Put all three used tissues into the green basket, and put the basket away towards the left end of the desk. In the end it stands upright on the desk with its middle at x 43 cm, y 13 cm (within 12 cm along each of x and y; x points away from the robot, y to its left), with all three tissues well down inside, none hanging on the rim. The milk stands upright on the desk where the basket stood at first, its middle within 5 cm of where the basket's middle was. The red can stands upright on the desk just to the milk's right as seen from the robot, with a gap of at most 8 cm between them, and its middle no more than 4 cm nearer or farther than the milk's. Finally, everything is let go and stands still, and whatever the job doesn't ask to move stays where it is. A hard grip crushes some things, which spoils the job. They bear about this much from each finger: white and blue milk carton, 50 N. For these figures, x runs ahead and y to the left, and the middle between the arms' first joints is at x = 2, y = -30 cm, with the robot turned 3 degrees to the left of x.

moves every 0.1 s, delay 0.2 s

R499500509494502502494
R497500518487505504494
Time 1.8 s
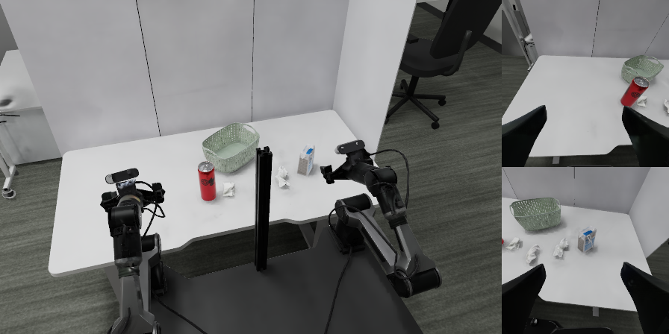C542 R568696473471550582592490538100 L421689437482547586597496523100

R488503536479509505488
R480504550475512505488
R467515557475513502492
R457524558477513500500
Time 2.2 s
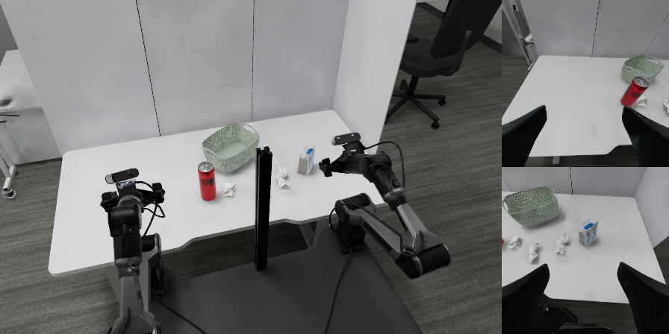C542 R566698480474564572594500534088 L421689437482547586597496523100

R450535550482511497500
R448543543485509496500
R449547530488506496500
R452547522490505496500
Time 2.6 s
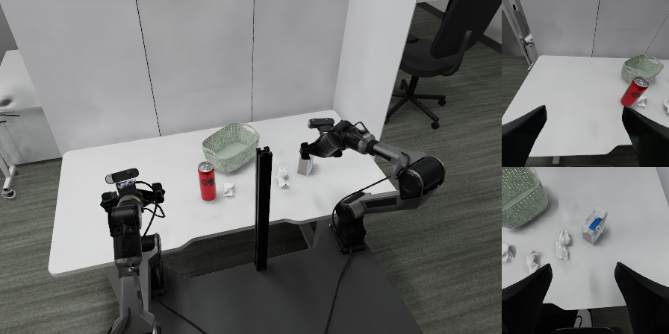C542 R552708497484583554598506520083 L421689437482547586597496523100

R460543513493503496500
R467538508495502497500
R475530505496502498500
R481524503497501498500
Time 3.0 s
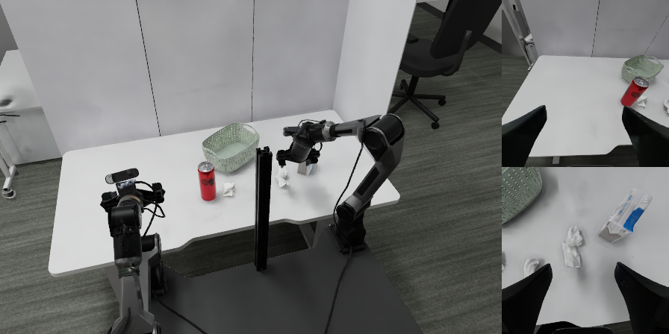C542 R538724503493590543599501514083 L421689437482547586597496523100

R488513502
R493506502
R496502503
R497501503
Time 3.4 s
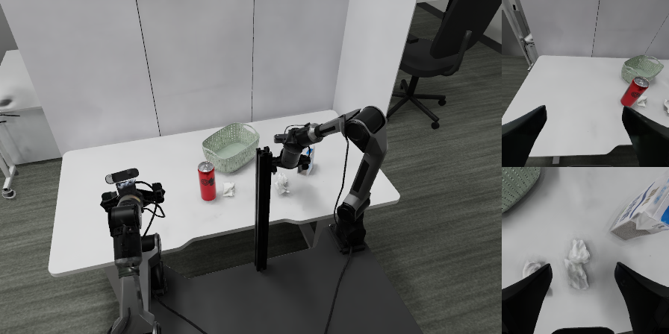C542 R533732503495592539599499513083 L421689437482547586597496523100

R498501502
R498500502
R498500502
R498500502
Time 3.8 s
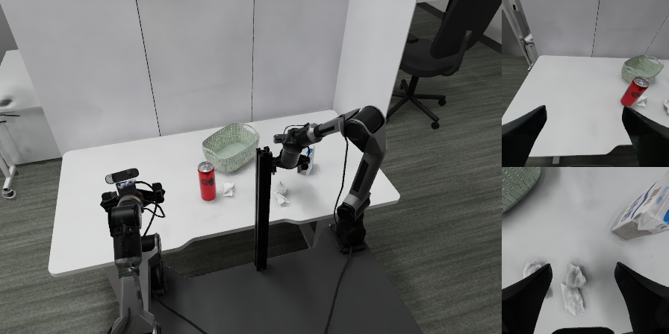C542 R532732504495592539599500513083 L421689437482547586597496523100

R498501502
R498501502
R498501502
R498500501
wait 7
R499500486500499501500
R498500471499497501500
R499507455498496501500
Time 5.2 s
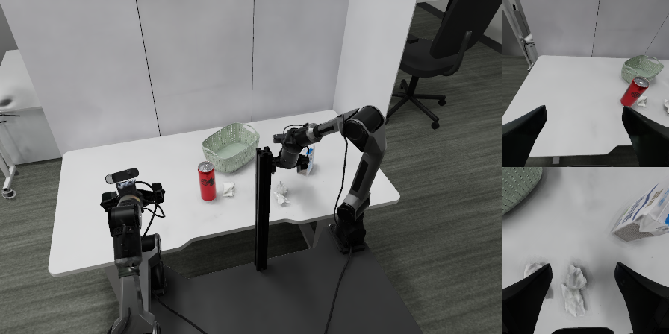C542 R532732504495592540599499513083 L421689437482547586597496523100

R501513446497496501500
R503525461
R502533480
R501532496
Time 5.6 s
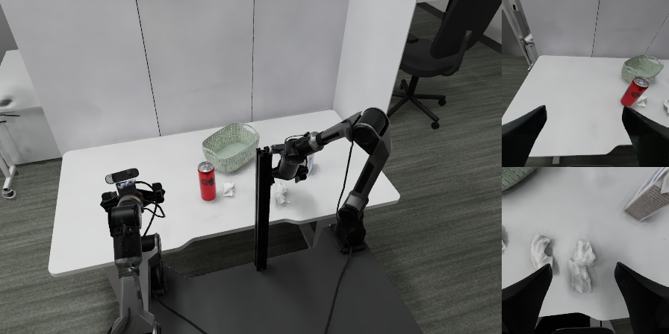C542 R530735490492592537598501519083 L421689437482547586597496523100

R501530501
R503523501
R504519501
R506516501
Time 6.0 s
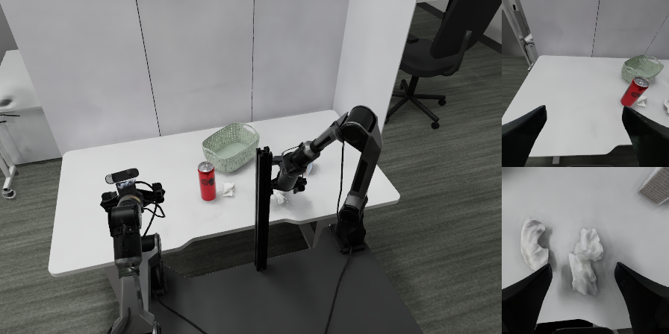C542 R528744488490592538598503519083 L421689437482547586597496523100

R507514502
R508514502
R508514502
R508510500499501498495
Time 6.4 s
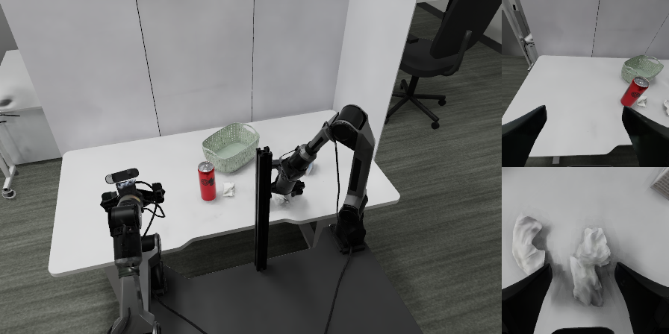C542 R527748489489592538598503520083 L421689437482547586597496523100

R508506499499500498495
R508504499499500498492
R508504498499501498492
R509504498499501498492
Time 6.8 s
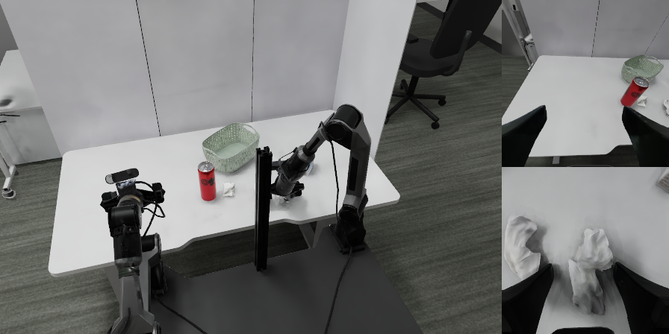C542 R527750490489592538598504520078 L421689437482547586597496523100

R508504498499501498492
R508504498499501498492
R508504497499501498492
R508504497499501498492
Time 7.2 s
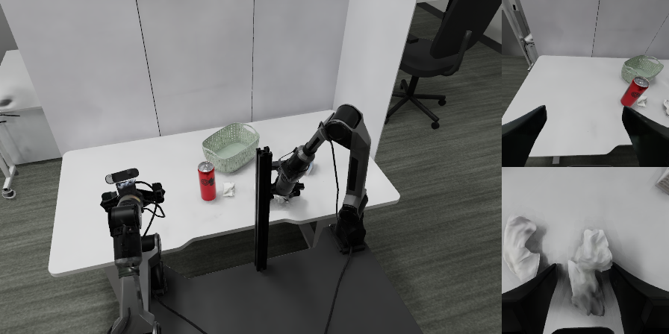C542 R527750490489592538598503520066 L421689437482547586597496523100

R508504497499501498492
R508504497499501498492
R508504497499501498492
R507504497499501499492
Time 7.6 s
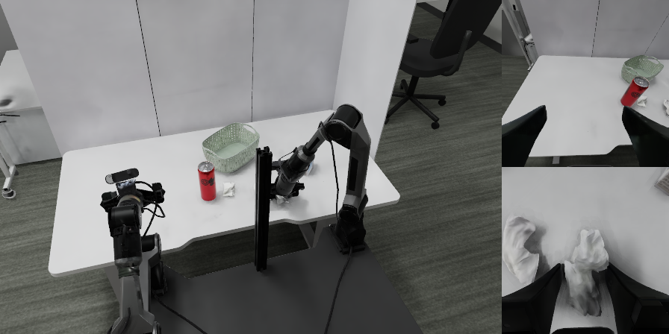C542 R527750490489592538598503520054 L421689437482547586597496523100

R507504497499500499492
R507504497498500498492
R508503497498500498492
R508503497499501498492
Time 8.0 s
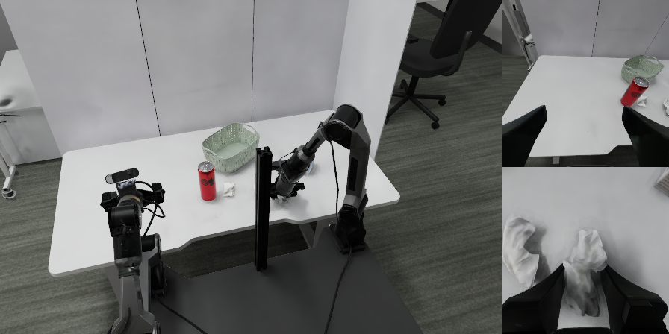C542 R527750490489592539598503520043 L421689437482547586597496523100

R508503497499502499495
R508503497499502499495
R508491495498502499506
R508479494
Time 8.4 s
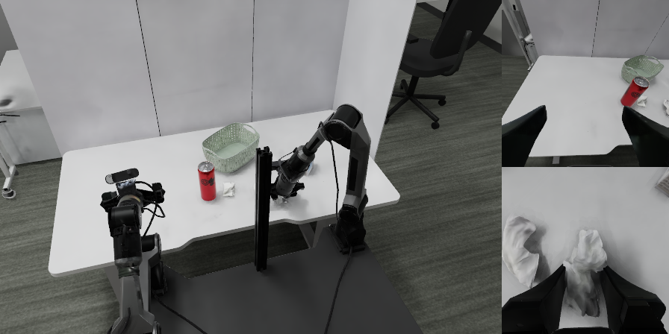C542 R527750490489592538598503521042 L421689437482547586597496523100

R509469491
R509463489
R508468489
R507473489
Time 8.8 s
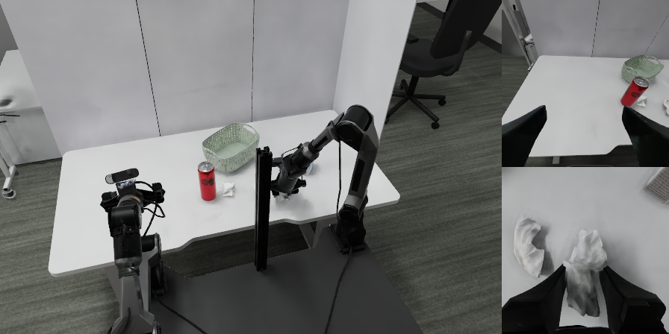C542 R528744488489592537598504519042 L421689437482547586597496523100

R506484493
R505492496
R505496498
R504497499
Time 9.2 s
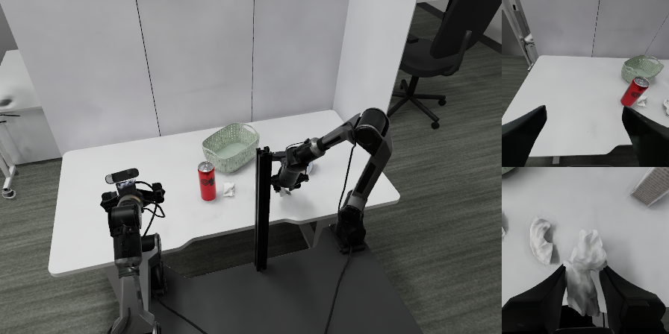C542 R529736486490592537598503519042 L421689437482547586597496523100

R504497499
R503498499
R503498499
R503498499
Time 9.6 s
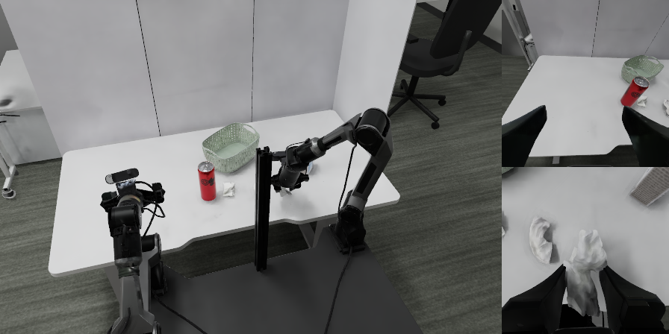C542 R529736485490592537598503519042 L421689437482547586597496523100

R504498499
R504498499
R503498499
R503499499
R503499499
R503499499
R503499499
R503499499
R503499499
R502500499
hold
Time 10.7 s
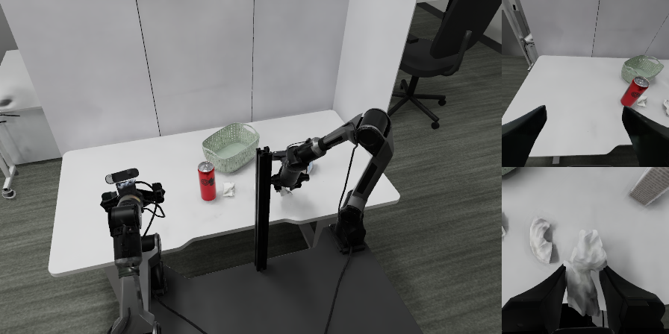C542 R530736485490592537598503519042 L421689437482547586597496523100

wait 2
R491494509501498499500
R481487517502497499500
R466477531504496498500
R459473540504495497500
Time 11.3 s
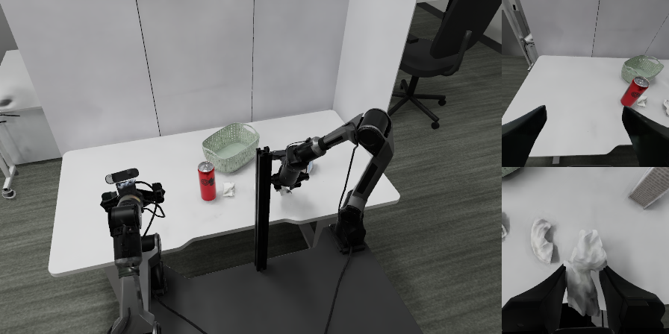C542 R528734486490592538598502520042 L421689437482547586597496523100

R455471548504494496500
R455471551504493495500
R456473554503492494500
R457475557503492493500
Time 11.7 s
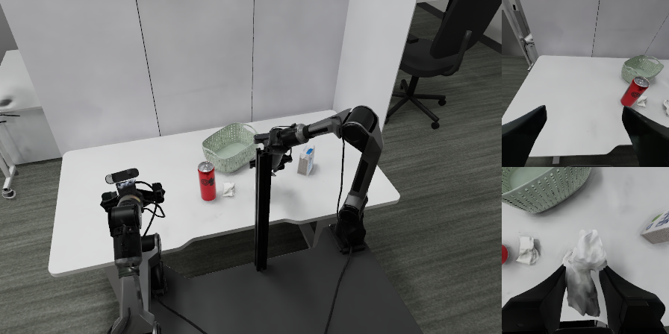C542 R513724499489590542596499527042 L421689437482547586597496523100

R460482561502491493500
R462488564501490493500
R467504566500489492500
R471516566499489492500
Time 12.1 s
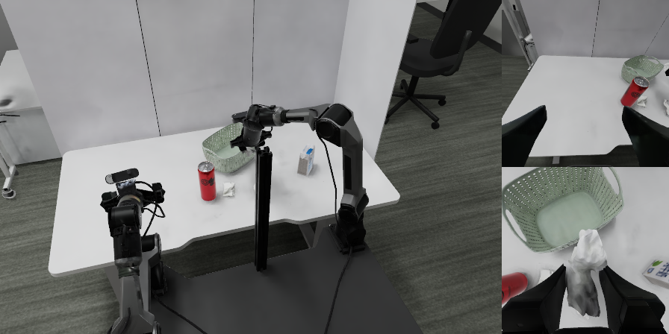C542 R498716518490589544593492536041 L421689437482547586597496523100

R481533558498491492500
R489543550498494492500
R497547536498496494500
R501545527498498495500
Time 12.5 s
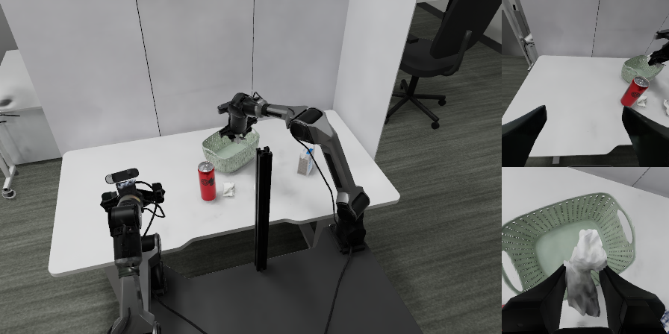C542 R488721539493590542587485546041 L421689437482547586597496523100

R502538520499500497500
R501531517500500499500
R501524514
R501520513501500500500
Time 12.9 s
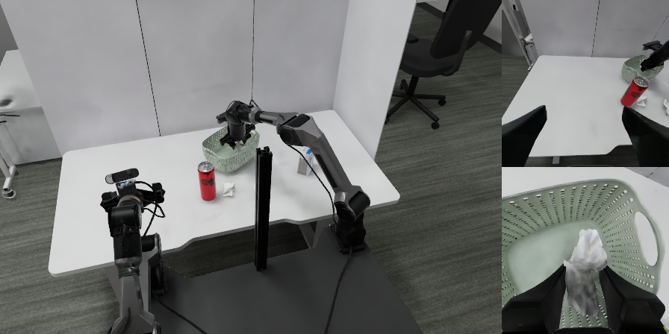C542 R488736546499592538585481549041 L421689437482547586597496523100

R501512511501500500522
R501507509501500500522
R500502508502500501513
R500500507
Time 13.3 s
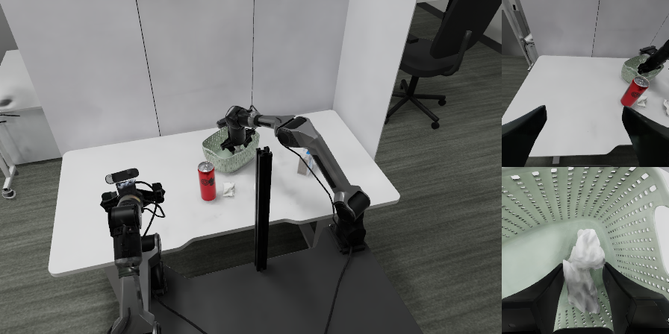C542 R489742547500593537585481549056 L421689437482547586597496523100

R501501507
R501501507
R501501507
R501501507
R501501507
R501501507
R501501507
R501501507
R501501507
R501501507
R501501507
R501501506
R501501504
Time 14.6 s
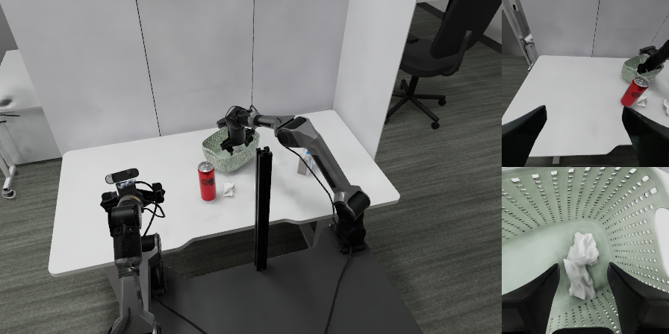C542 R488742548499593537585481549063 L421689437482547586597496523100

R500500502
hold
hold
R498488498
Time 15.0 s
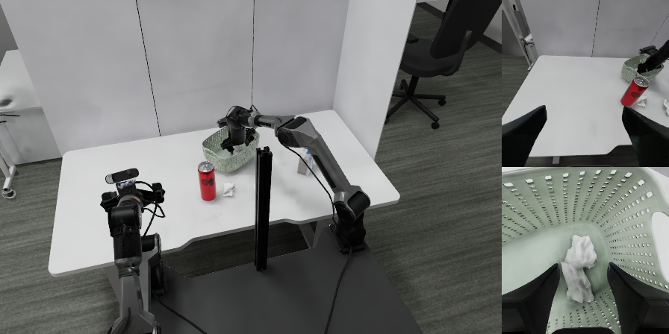C542 R489742549499592538585481549063 L421689437482547586597496523100

R497476495501500502500
R496460486502500503500
R495446478502500505500
R496442461502500506507
R498445447501501506507
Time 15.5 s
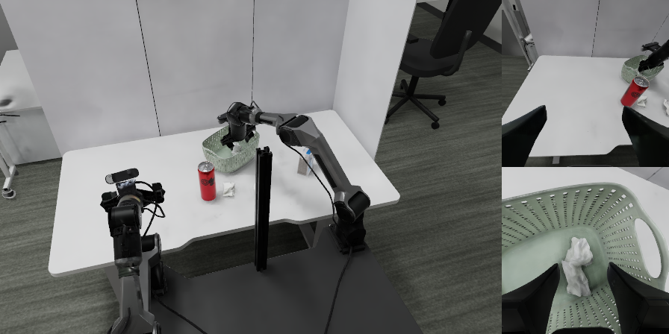C542 R489735548497591540585481549063 L421689437482547586597496523100

R505461434500504507500
R511475427499505507500
R518494426499506507500
R523507428499506507500
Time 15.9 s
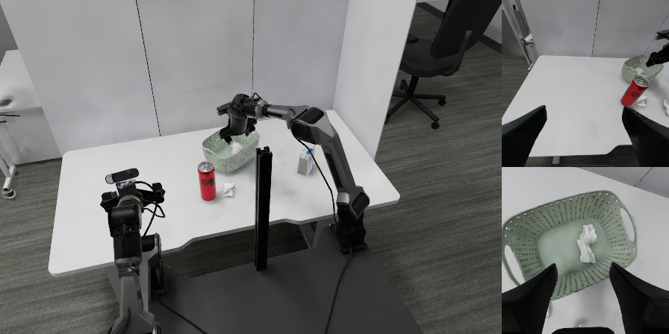C542 R489718532491590542587486547069 L421689437482547586597496523100

R528518433498505506500
R531523437497505506500
R532524445497504505500
R531524451497504504500
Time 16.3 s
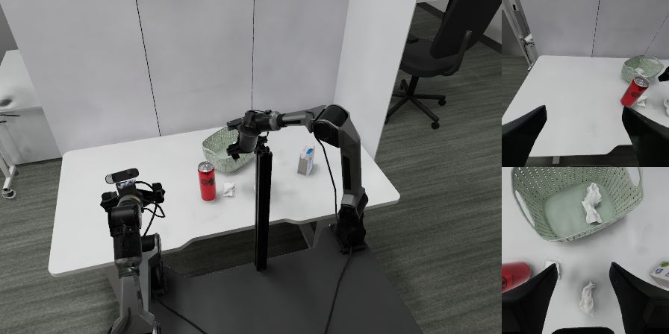C542 R497721508489590541591492541069 L421689437482547586597496523100

R528522460497503504500
R525519465497502503500
R520515474498501502500
R516511479498501502500
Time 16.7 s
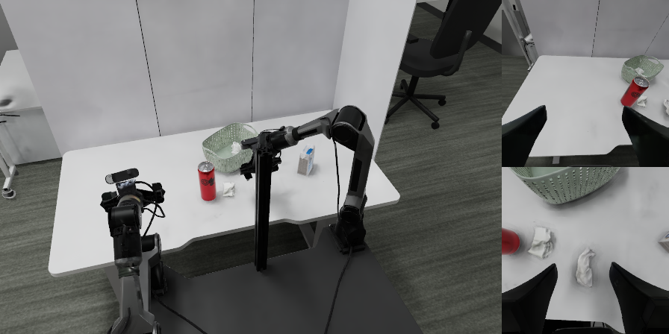C542 R508729493487591539593497538069 L421689437482547586597496523100

R510506487
R505503493
R502501496
R502500497
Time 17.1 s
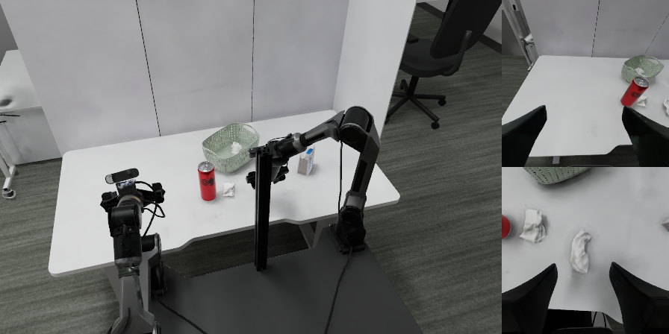C542 R512732488486592537593500536069 L421689437482547586597496523100

R503500497
R503500497
R503500497
R503501497
R502501497
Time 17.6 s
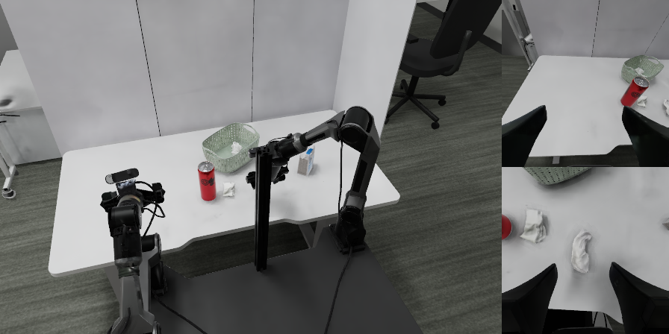C542 R512732487485592537593500536069 L421689437482547586597496523100

R501500498
hold
hold
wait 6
R497512503500503500500
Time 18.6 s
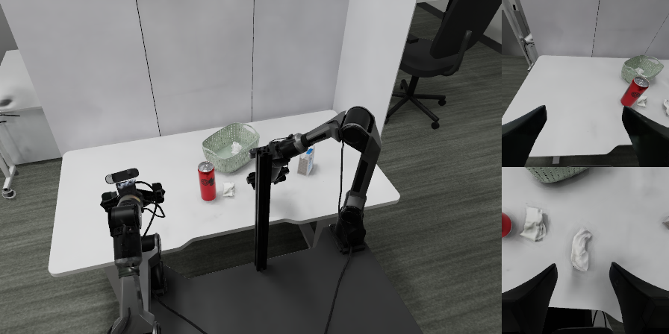C542 R513732487485592537593500537069 L421689437482547586597496523100

R492524506500506500500
R491532508500507499500
R491535509500505499500
R492529508500503500500
R493524507
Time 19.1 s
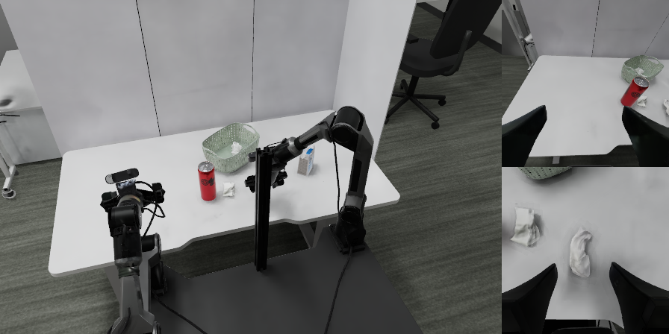C542 R511739488488592538595499531069 L421689437482547586597496523100

R494518506
R497516506
R498514505
R499514505
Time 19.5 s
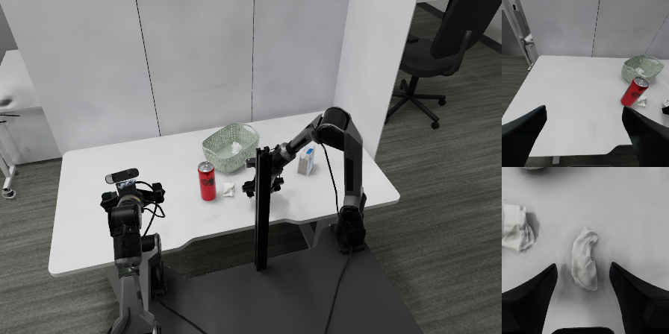C542 R509746490488591539595500530069 L421689437482547586597496523100

R500514505
R500514505
R501511504499502499495
R501508503499502499495
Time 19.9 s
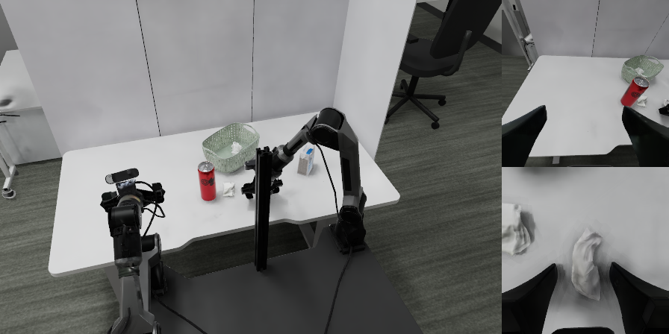C542 R508749491488591539595500530069 L421689437482547586597496523100

R501505502500501499492
R501504503500501500492
R501504503500501500492
R501504502499501499492
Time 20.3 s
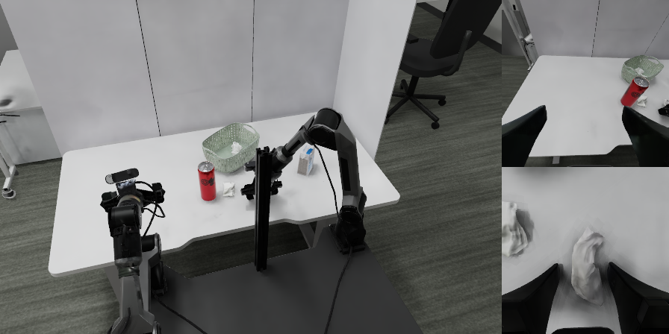C542 R508750491488591539596500530061 L421689437482547586597496523100

R502504501499501499492
R502505501499501499492
R502504502499501499492
R502504502499501499492
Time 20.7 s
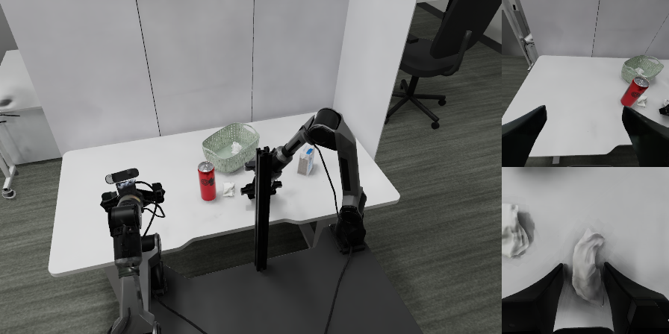C542 R508750491487591539596501529049 L421689437482547586597496523100

R502505502499501499492
R502504502499500499492
R502504502499500499492
R502504501499500499492
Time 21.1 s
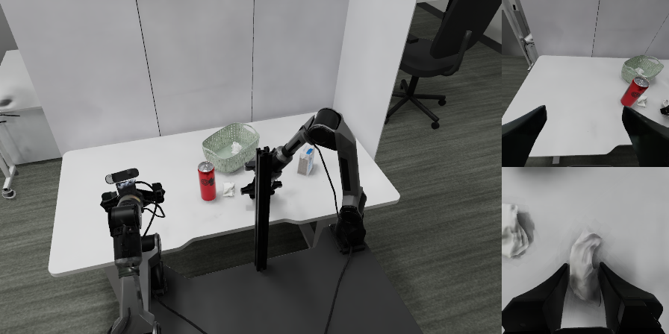C542 R508750491487591539596501529037 L421689437482547586597496523100

R502504501499501499492
R502504501499501499492
R502504501499501499492
R502504501499501499492
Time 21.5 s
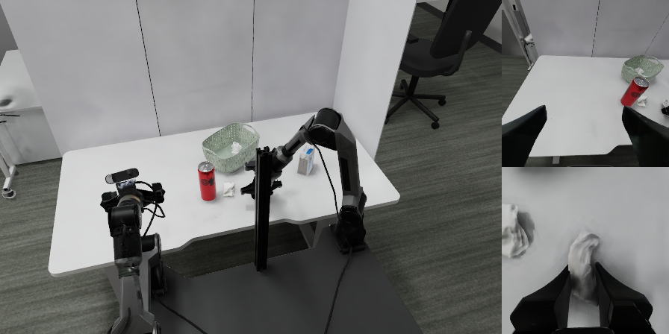C542 R508750491487591539596501529027 L421689437482547586597496523100

R502504501499501499495
R502504501500501499495
R502491500500500499506
R502479498
